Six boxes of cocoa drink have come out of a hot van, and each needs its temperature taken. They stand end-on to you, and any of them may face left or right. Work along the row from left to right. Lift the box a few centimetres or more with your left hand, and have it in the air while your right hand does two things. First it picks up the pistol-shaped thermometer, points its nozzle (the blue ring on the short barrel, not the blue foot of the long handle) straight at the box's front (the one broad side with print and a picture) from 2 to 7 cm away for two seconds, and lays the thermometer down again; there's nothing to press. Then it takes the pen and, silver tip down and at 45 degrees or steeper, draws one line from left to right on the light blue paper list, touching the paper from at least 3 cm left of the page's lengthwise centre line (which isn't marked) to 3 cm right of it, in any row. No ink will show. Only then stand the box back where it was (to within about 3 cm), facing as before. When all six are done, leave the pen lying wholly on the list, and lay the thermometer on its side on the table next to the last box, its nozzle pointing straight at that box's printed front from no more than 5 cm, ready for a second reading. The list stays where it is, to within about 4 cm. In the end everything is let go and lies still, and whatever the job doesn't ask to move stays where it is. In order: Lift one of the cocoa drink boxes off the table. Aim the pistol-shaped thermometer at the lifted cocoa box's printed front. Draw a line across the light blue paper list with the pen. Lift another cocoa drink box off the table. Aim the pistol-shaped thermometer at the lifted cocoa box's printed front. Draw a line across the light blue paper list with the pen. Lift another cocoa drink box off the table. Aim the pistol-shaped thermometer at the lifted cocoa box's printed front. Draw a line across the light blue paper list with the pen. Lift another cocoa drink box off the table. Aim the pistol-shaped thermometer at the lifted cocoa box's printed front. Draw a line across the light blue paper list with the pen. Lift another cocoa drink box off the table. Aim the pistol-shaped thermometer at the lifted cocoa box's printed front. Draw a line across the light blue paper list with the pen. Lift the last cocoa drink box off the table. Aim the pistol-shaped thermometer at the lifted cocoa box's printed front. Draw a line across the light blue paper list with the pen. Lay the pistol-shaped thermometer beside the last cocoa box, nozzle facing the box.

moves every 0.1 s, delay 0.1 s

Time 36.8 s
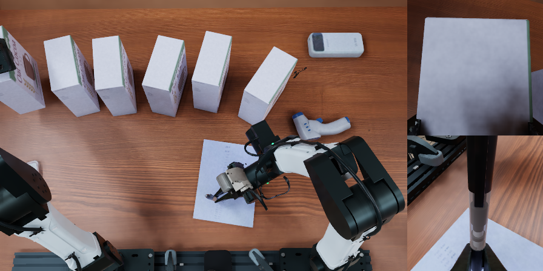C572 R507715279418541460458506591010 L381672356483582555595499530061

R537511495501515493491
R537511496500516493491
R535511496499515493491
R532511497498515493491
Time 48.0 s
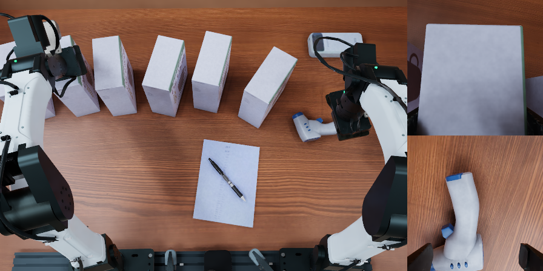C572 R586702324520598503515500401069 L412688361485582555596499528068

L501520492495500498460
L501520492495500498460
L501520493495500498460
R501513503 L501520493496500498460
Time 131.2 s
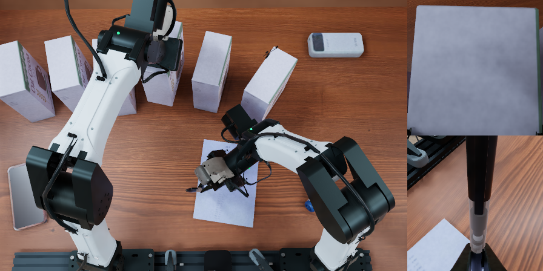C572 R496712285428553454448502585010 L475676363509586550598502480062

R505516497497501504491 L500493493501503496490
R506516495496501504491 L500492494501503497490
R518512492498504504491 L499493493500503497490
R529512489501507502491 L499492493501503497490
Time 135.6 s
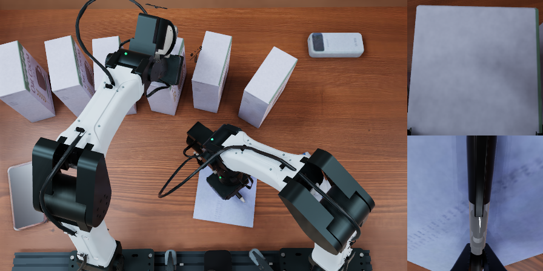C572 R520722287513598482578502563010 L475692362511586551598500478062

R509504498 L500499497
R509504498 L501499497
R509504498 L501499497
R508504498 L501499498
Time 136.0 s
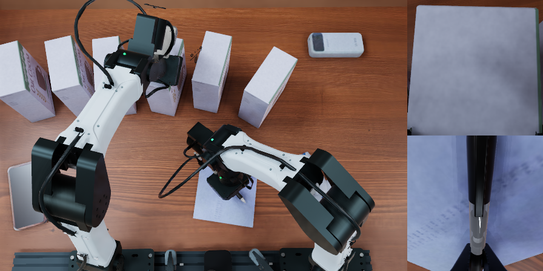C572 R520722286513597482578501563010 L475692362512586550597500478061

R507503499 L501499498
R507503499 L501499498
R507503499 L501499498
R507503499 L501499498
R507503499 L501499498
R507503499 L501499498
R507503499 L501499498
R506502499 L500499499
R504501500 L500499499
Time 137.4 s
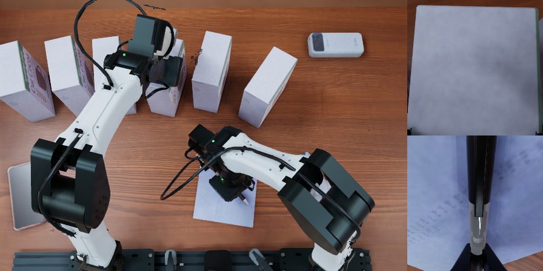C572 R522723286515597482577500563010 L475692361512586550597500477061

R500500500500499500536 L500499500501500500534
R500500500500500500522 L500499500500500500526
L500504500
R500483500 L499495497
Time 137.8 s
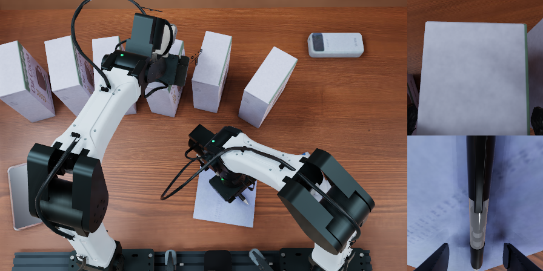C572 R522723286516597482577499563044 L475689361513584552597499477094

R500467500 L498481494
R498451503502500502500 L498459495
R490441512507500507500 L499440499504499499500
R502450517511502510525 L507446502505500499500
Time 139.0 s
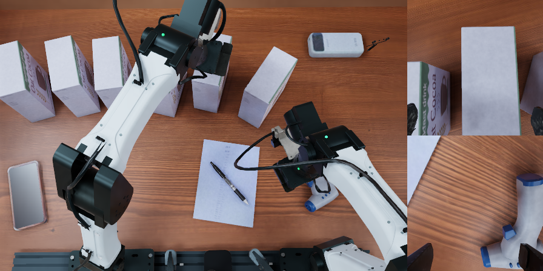C572 R558704294500600506592498538069 L500672359516585550596498472094

R540493509511496507500 L509520508498494504500
R517495505507493506500 L501507508500495502500
R503496502505492504500 L500496509502497499500
R495496501503493504500 L500499508
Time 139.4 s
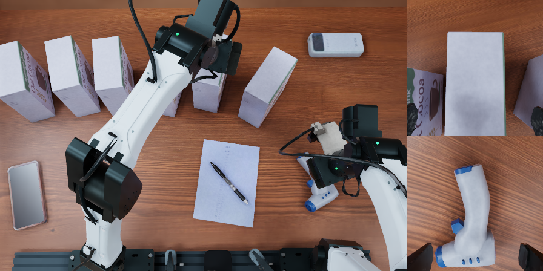C572 R573703296496599515594498534069 L504673360515585551597499474094

R495495501503495503500 L502502506
R496495502503497503500 L502502505
R497495501503497503500 L502502505
R497495501503498503500 L502502505
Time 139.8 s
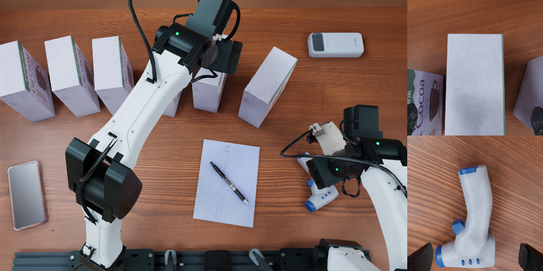C572 R572703296495599515593499538069 L504672360515585551597499474094

R497495501503498502500 L502502505
R496495501503498502500 L502502505
R497495501503498502500 L502503505
R497496501503498502500 L502506504
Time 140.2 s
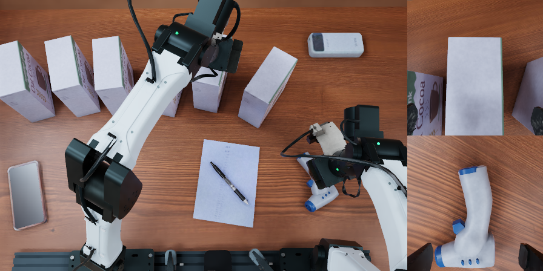C572 R572703296494599515593499538069 L504671360516584552597498474094

R497496501503498502500 L501509503
R497496501503498502500 L501510502
R497495502503498502500 L501510502
R497495502503498502500 L500511502
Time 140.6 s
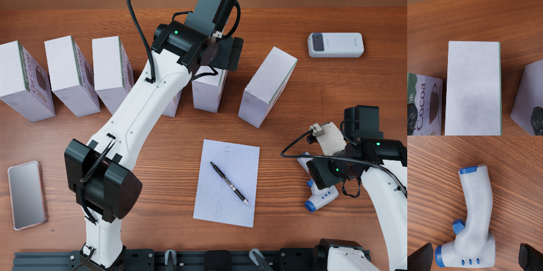C572 R572703296494599516593499538069 L504670361516583553597497475094

R497496502502498502500 L500512501
R497496501502499502500 L500512501
R497496502502499502500 L500512501498499502500
R497496502 L500512501498499502500
R497496502 L500512501498499502500
R498496502 L500512501498499502500
R498496502 L500531502497500503500
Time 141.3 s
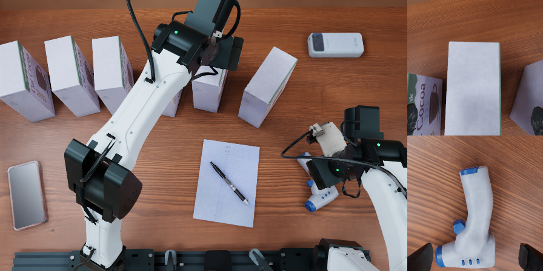C572 R572703296494598516592499538069 L504670361516583553597497475094

R498497501 L501549503497500504500
R498497501 L497566499495499506500
R499497501 L494570496494499507500
R499498501 L492559496495498506500
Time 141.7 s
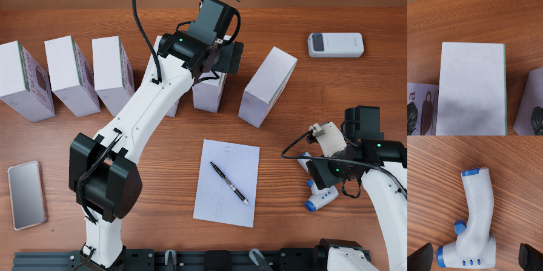C572 R572702296493598517592500539069 L505679364516582555597498476094

R499498501 L492549495496498506500
R499498501 L492540495497498505500
R499498501 L493536496498498505500
R499498501 L493530495497499504460
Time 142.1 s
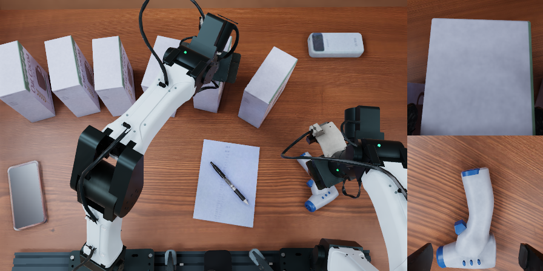C572 R572702296493598517592500539069 L504690364514582556597500477094

R499498501 L494525494497499504460
L495521493496500504460
L495521492496500504460
L494521493496500504460
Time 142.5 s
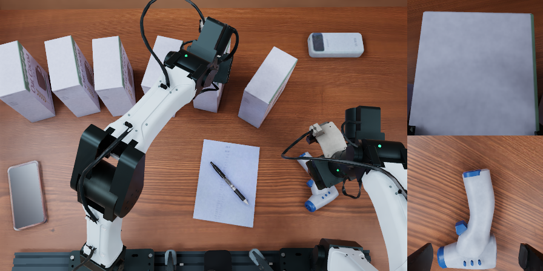C572 R571702297492598517592500539069 L504691364513581557597500477061

L494521493496500504460
R500512503 L495521492496500504460
R501526505 L495521492495500504490
R499539501497501501500 L495503490495500503490
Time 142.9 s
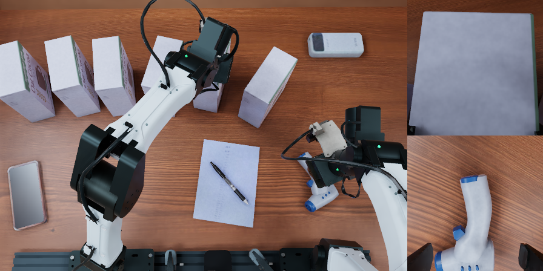C572 R572703299493597521592498539069 L504691364513581557597500477061

R497547497494501502500 L496485489496501502490
R496544495494501503500 L497461487497501501490
R495539494495500503500 L500440488
R494534494495500504500 L501432484504501496490
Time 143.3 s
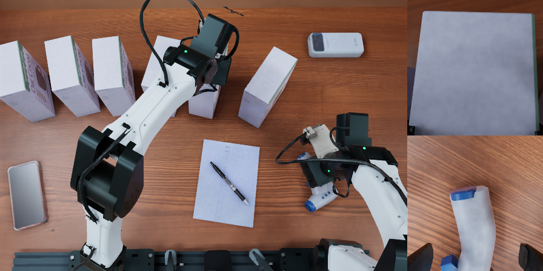C572 R571716300491597521592500539069 L502689360509587549597503477061

R494532494495500504500 L502431482508501493490
R496522493495500503460 L495446459507501494490
R497513492495501502460 L492458442506502495490
R498507495497501501460 L487470429505501496490
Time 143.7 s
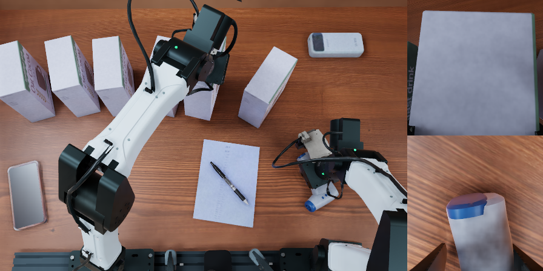C572 R570724300489597519592503540042 L500676352511586550597501477061

R498506495497501501464 L485478428504500497490
R498506495497501501465 L482483430503499498490
R499506495497501501465 L480485431503498499490
R500490496497501500490 L487487438503497499490
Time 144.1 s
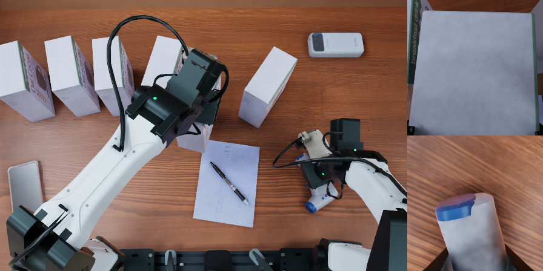C572 R570724300488597519592503540036 L496670328514585551597499474061

R501474497498501499490 L494488447503495499490
R502452505499503498490 L516488466504491499490
R503435521503505496490 L532489478504486500490
R499435537501514493490 L550485492505482499490
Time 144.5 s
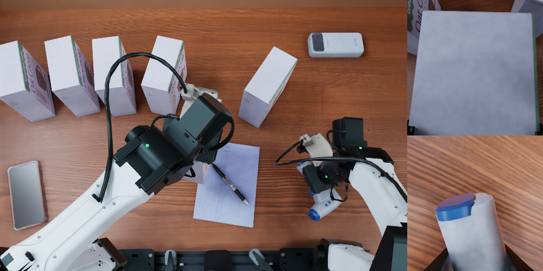C572 R570717295488599511592507539036 L498668309513585550597500475061

R494445542496523491490 L562480503507479497490
R488458544490531491490 L554480507508480496490
R486467543487536491490 L542482507509482495490
R486469542488538491490 L520485507508486496490
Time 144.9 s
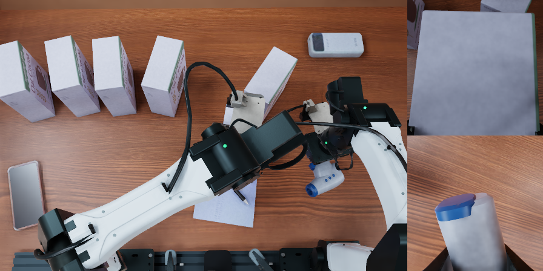C572 R566699307495600504597504522036 L518665307506585552599501487061

R485470542489538490490 L506486507507490497490
R487475537492533491490 L495493505504494499490
R489482532494528492490 L491498502501497501490
R494490519497519494490 L492498502
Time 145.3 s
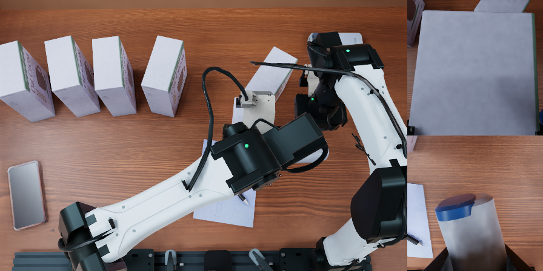C572 R561689317500599489599499490036 L522664307504584554600498496061

R497495512500512495490 L494498500
R499498506500506496490 L494498501
R499499505500503496490 L494498501
R499499505500502497490 L494498501
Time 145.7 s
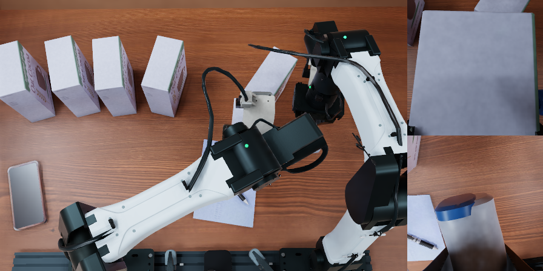C572 R561688320501599487598496478036 L522664307504584554600498495061

R499499505500501497490 L494498501
R499499505500501497490 L494498501
R499499505500501497490 L494497501
R499499505500501497490 L494498501
R499499505500501497490 L495497501
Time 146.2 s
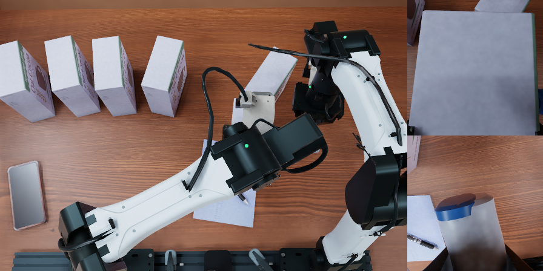C572 R561688320501599487597496478036 L521664307504584553600498495061

R499499505500501497490 L495497502
R500500503 L495497502
L495497502
L495497502
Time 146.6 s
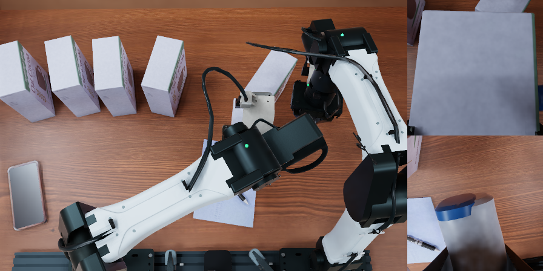C572 R560687321502599487597495477036 L521664307504584553600498495061

L495497502
L496497502
L496498501
L497498501
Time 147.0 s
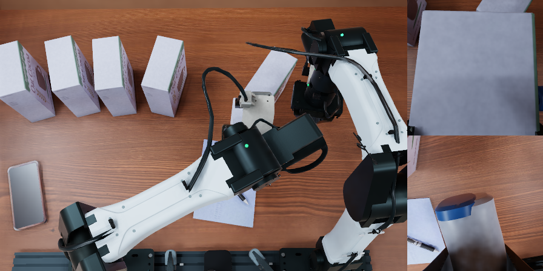C572 R560687321503599487597494477036 L521664307503584554600499496061

L497498500
L497498500
L498498500
L498498500
L498497500
L498497500
L498497500
L498497501
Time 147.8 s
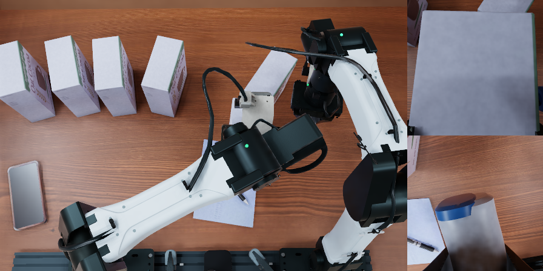C572 R560687321503599487597494477036 L521664307503584554600500496061

L498497500
L498497500
L498497500
L498497500
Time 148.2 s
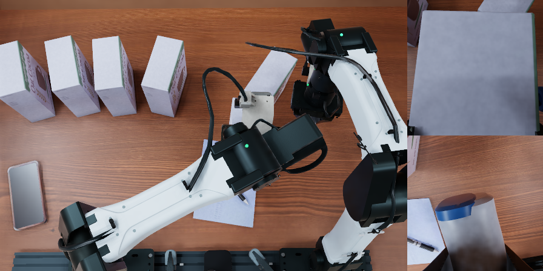C572 R560687321503599487597494477036 L521664307502584554600500496061

L498497500
L498497500
L499498500
hold
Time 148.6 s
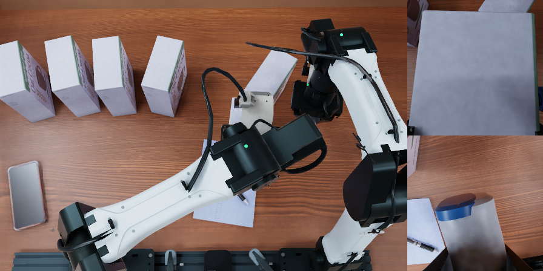C572 R560687321503599487597494477036 L521664307503584555600500496061

hold
hold
hold
hold
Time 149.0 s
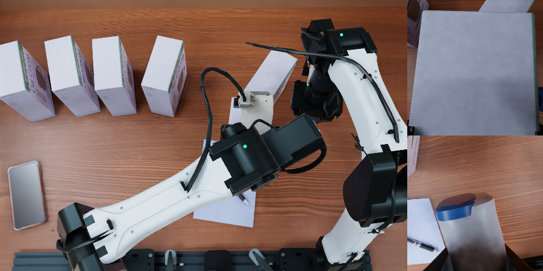C572 R560687321503599487597494477036 L520664307503584555600499496061

hold
hold
hold
hold
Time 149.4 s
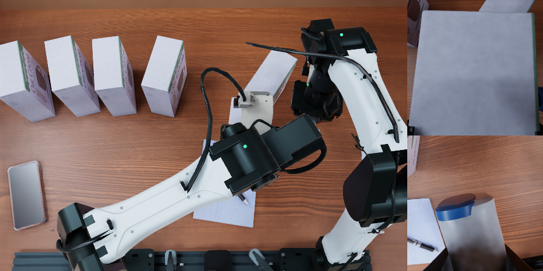C572 R560687321503599487597494477036 L520664307503584555600499496061

hold
hold
R504508491504492501490 L484501502501503500490
R509517481508485502490 L469503504501506500490
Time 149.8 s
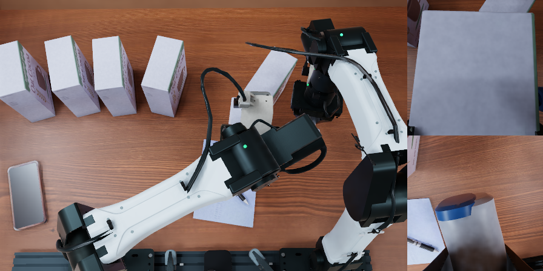C572 R560688321503599488597494477036 L520664307503584555600499496061

R517526462511474503490 L449503506501511501490
R522525451514467504490 L441502506500516501490
R525526448516462504490 L448505509499518502490
R525529448516460504490 L460508513498519503490
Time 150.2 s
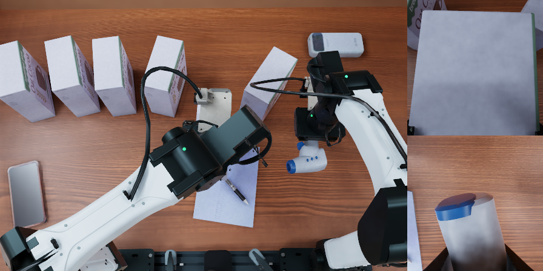C572 R564697312501600503600499498036 L501664311506582557600497494061

R519536456512463504490 L486513528497518503490
R513541464509467504490 L503516540497517503490
R504546479504476504490 L519517553497514502490
R499548488500483504490 L527518561496512502490
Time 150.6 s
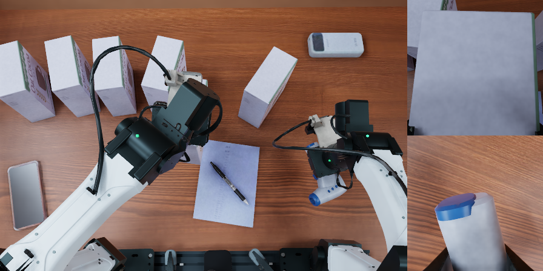C572 R572709301496598518596499528036 L491666321509581558599499486061

R496543492498490504490 L532511569498510500490
R496542486496494504490 L532504573500509498490
R497527485496497503530 L530502573501508497490
R498516487497498503530 L529503572501507497490
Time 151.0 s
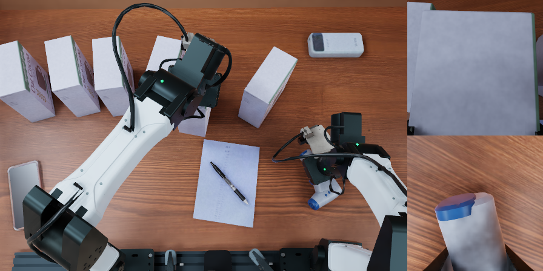C572 R572721301493598518593500538038 L496671343509583555598501482061

R498508490499498503524 L525504560501506497490
R498507490499499503500 L522505548500506498490
R498489490 L517504528499506498490
R499472492499499502500 L515502516500506497490
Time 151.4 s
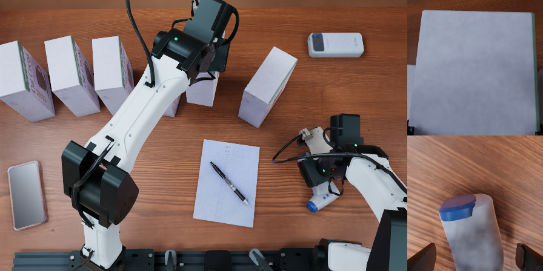C572 R571722300492598516592501538064 L501672362509582556598502482061

R498452500503499501500 L514502506499506497490
R498440514509499500500 L514503504499506497490
R485453508506497498480 L515503504499506497490
R474470499501495496480 L516504503499506497490
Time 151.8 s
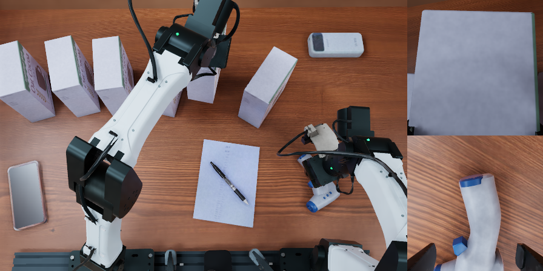C572 R571709298492599514592502539059 L501672363509582556598502481061

R455489488494493494491 L516505503499505497490
R446498483491494492500 L517506502499505497490
R440504481489495490500 L517506502499505497490
R439507479487497489500 L516506502499505497490
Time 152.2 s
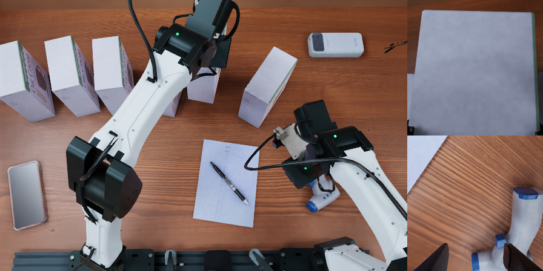C572 R553704294497600504584501554045 L501672363510582556598501481061

R439507480488498489500 L515506503499505497490
R438506481489498490500 L515506503499505497490
R449505484491499492500 L515506503499505497490
R458505486492500494500 L515506502499505497490
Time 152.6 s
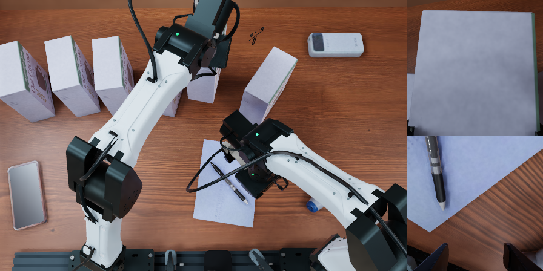C572 R532706287511599488577499564045 L501672363510582556598501481061

R477503491495502497500 L515506502499505497490
R489502495498503500500 L513506502498504498490
R497500497499504501500 L511506502499504499490
R499500498499503501500 L511506503499504499490
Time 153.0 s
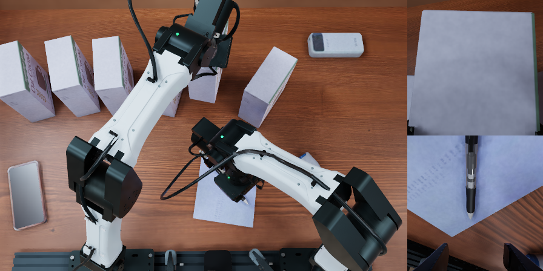C572 R524707285516597484576498565045 L502672363511582556598500480061

R499499498 L511505502499504499490
R499500498 L511505502499504499490
R499500498 L511505502499504499490
R498500498 L511505502499504499490
R498500498 L510505503499504498490
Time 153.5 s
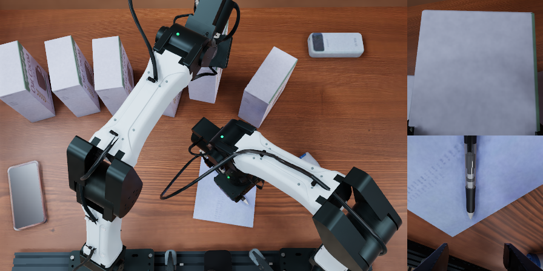C572 R524707285517597484577497564045 L502673363511582556598500480061

R499500498 L510503502499503498490
R499500498 L508500501
R499500497 L506496502
R499500497 L506496501
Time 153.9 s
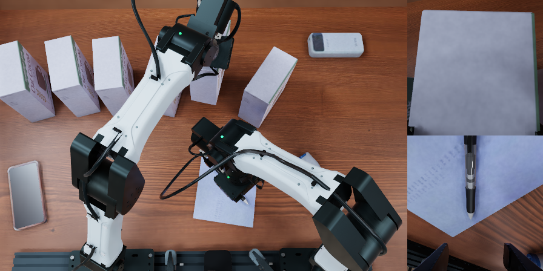C572 R524707285516597484577497564045 L503675363512583554598500479061

R499500498 L505496501
R499500498 L505497501
R499500497 L505497501
R499500497 L505497501
R499500497 L505497501
R499500497 L505497501
R499500497 L505497501
R499500498 L505497501
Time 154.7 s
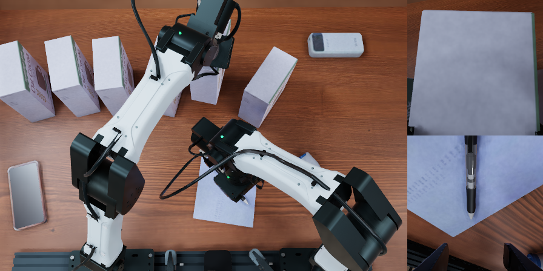C572 R524707285516597484577498564045 L503674364512583554598499478061

L505498501
L505498501
L504499500
L504499500
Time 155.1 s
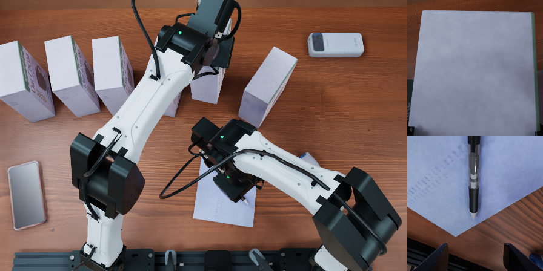C572 R524707284515597483577499563045 L504674364513583554598499478061

L504499500
L504499500
L504499500
L504499500
L504499500
L503499501
L502500501
L502500500
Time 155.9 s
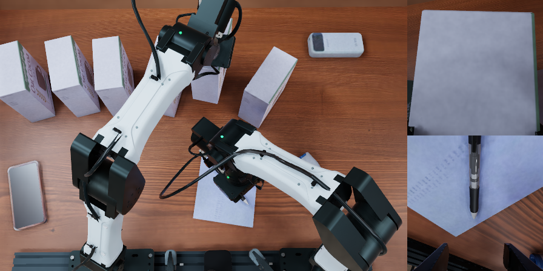C572 R524707284515597483577499563045 L504674364513583554598499478061

L502500500
hold
L502500500
hold
L502500500
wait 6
R501518499
R502535499499500499500
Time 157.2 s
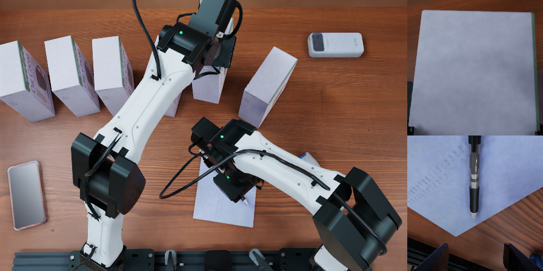C572 R524707284515597483577499563045 L505674364514583554597498477061

R504543497498500497500
R506544495496500495500
R506540495496500496500
R506536495497500496500
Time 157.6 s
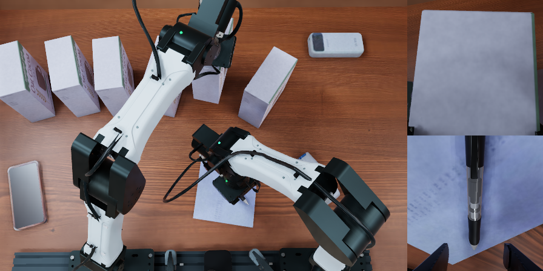C572 R524719284515598483577499563045 L505674364514583554597498477061

R506525495497499497460
R506515495497499497460
R506512496497499497478
R506511495497499497490
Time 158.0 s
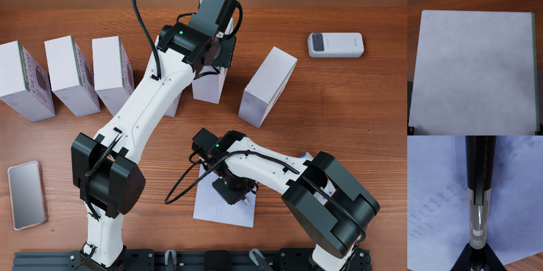C572 R523724284515597483577499563010 L505674364514583554597498477061

R506511495497499497491
R506511495497499497491
R504493496498499497491
R503475497498499498491
R498454501500497502491
R486437511505495509491
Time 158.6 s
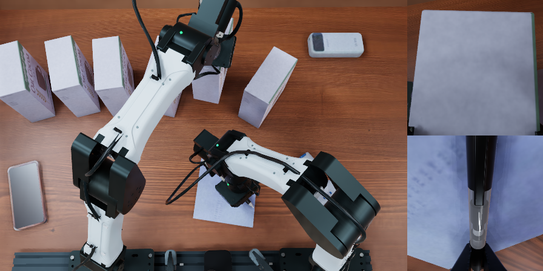C572 R527721281520595478577498563010 L505674364514583554597498477061

R476448515508488520491
R474467513508481527491
R477485506506474529491
R482493500504471529491
